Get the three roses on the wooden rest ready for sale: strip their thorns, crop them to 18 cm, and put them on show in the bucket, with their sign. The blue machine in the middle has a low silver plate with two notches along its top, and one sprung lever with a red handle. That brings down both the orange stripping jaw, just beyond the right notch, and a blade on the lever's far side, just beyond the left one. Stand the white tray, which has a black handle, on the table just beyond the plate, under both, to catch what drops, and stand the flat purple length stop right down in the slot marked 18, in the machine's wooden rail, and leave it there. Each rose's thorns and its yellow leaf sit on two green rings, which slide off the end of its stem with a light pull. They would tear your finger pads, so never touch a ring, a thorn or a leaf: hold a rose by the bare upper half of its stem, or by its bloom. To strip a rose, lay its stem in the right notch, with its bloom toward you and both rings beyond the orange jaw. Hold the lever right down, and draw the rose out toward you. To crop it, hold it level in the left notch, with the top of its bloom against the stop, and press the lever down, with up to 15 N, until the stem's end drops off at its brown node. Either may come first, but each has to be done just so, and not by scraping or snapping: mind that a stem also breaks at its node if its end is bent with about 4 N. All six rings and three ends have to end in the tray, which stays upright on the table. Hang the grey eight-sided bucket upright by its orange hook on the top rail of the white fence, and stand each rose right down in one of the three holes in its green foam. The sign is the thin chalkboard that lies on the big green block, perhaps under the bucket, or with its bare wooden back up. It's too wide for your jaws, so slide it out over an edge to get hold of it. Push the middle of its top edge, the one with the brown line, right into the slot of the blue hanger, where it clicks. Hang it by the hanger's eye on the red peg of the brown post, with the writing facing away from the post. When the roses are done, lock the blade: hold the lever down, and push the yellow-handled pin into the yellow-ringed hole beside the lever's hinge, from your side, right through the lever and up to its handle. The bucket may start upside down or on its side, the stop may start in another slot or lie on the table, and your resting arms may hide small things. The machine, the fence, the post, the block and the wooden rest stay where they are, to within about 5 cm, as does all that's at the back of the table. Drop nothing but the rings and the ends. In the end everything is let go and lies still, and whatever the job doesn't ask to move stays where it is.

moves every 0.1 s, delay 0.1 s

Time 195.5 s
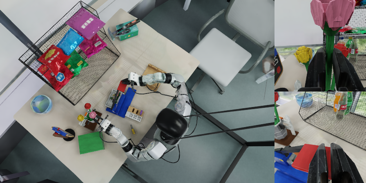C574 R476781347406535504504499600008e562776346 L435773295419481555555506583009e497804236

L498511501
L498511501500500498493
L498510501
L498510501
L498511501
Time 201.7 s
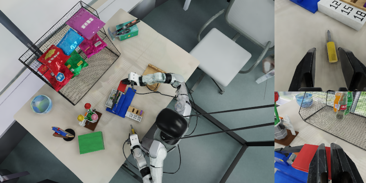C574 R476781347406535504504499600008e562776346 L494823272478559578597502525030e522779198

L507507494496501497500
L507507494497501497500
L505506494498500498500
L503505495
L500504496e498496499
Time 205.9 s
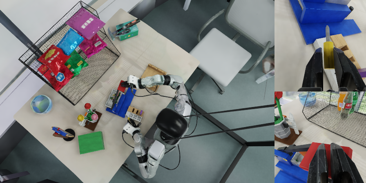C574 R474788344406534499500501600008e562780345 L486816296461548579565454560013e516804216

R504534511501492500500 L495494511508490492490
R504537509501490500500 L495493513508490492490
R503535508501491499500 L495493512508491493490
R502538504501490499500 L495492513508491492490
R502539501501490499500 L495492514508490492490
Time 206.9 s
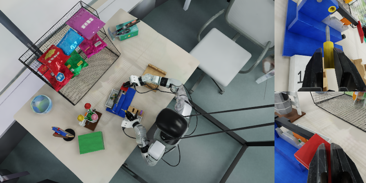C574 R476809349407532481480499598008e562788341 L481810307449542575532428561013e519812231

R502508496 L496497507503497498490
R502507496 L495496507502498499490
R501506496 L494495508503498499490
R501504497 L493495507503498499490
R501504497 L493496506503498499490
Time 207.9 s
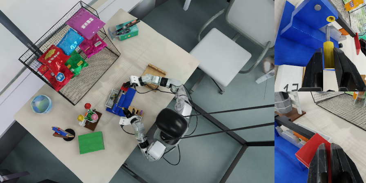C574 R476809349407532481480499598008e562788341 L477810310446541574526425561013e518813238

R501503498 L500496503
R501503498 L500496503
R501503498 L501496502
R501503498 L501498501
R501503498 L501498501
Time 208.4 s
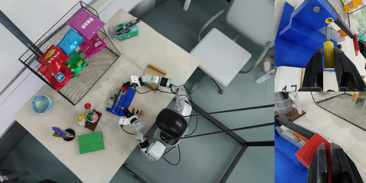C574 R476809349407532481480499598008e562788341 L477809310446541574525424560013e518813238

R501503498 L501498501
R501503498
R501503498
R501503498
R501503498
R501503498
R501503498 L499500500
R501503498 L499499500
R501503498 L498499500501500500490
R501503498 L497499499
R501503498 L496499500
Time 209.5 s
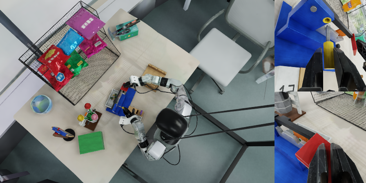C574 R476809349407532481480499598008e562788341 L477808311447540575526423559013e518813238

R501503498 L495500500
R501503498 L494501501
R501503498 L494502501
R501503498 L494503501
R501503498 L493502501
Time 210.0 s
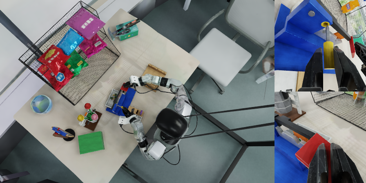C574 R476809349407532481480499598008e562788341 L475808311447539575525423558013e517813239

R501503498 L492502502
R501503498 L491502502
R501503498 L492501502
R501503498 L492501503
R501503498 L492501503
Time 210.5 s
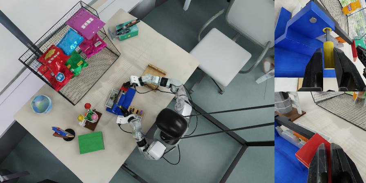C574 R476809349407532481480499598008e562788341 L472808312446540574525423559013e515813240

R501503498 L493501502
R501503498 L493500502
R501503498 L492500503
R501503498 L492501503
R501503498 L492501503
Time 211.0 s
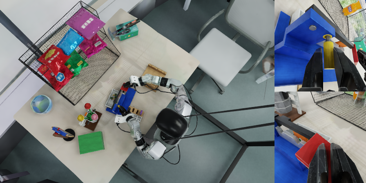C574 R476809349407532481480499598008e562788341 L469808313446540574525423559013e512812242

R501503498 L492500503
R501503498 L493500503
R501503498 L495500502
R501503498 L497500501
R501503498 L500500500
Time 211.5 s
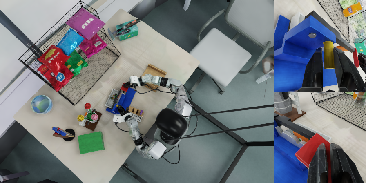C574 R476809349407532481480499598008e562788341 L467808314446540574525423559013e511812242

R501503498
R501503498 L500499499
R501503498
R501496499499502499500
R501489499499505499500
R500483507498511496500 L500500500500500500528
R498477516497515494500 L500500500500500500528
R493479522496516491510 L507495489500500500522
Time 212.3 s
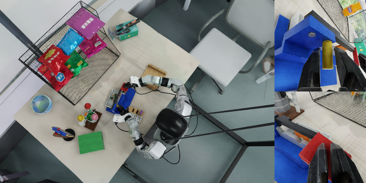C574 R476808349409539489489502599008e562786342 L468808314447540575525423559036e512812241

R488483523496515489510 L515489478500499500505
R487489522495513489515 L520485473
R489492521495512490510 L518484476
R492495518495510491506 L515487480
R492494517495510491507 L508492488
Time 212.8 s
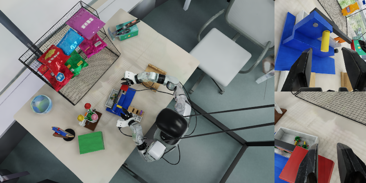C574 R472806357416555501506508600025e554779343 L475803305446539575525423559040e515813236

R491493517496510491507 L503497495
R492493516496509492500
R495494513498507495500 L499502499
R496494512499506497500 L499502499
R495492511500505497500 L499502499
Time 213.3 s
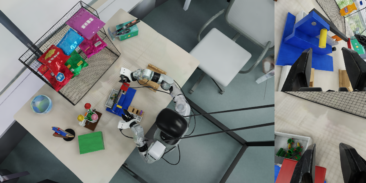C574 R470806361425566506517512598031e545773341 L476802304446539575525423558040e516812234

R493490511499505497500 L499502499
R493491512499506496500
R494493513499506496500
R496493511500505497500
R499493510502504499500
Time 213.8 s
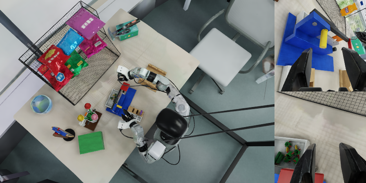C574 R468806364431572507524513596031e538769339 L476802304446539575525423559040e516812234

R499492507502502501500
R497490504502501502500
R497490504502500502500
R496490504503500502500
R497492503502500502500
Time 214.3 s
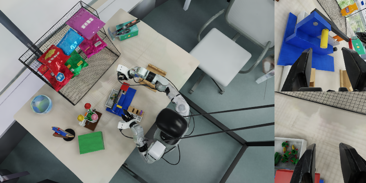C574 R468805365431572509526512596031e537768338 L475802303446539574525423559040e516812234

R498495502
R499496501
R499497501
R500498501
hold
